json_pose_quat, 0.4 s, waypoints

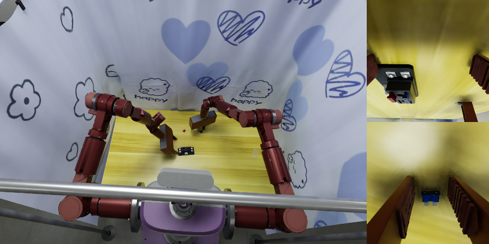R 566 -88 16, 1 1 -100, 42 -91 -1, 31. L 433 69 16, 7 -45 -89, 98 17 -1, 91. Camera -119 4 1270, 50 2 -86, 7 -100 2
{"right": {"position": [0.566, -0.088, 0.016], "rotation": [0.003, -0.977, -0.213, -0.003], "gripper": 0.031}, "left": {"position": [0.433, 0.069, 0.016], "rotation": [0.173, 0.625, 0.746, -0.153], "gripper": 0.091}}

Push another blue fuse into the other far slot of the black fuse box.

{"right": {"position": [0.565, -0.088, 0.014], "rotation": [0.003, -0.979, -0.203, -0.004], "gripper": 0.032}, "left": {"position": [0.433, 0.068, 0.016], "rotation": [0.175, 0.625, 0.745, -0.152], "gripper": 0.092}}
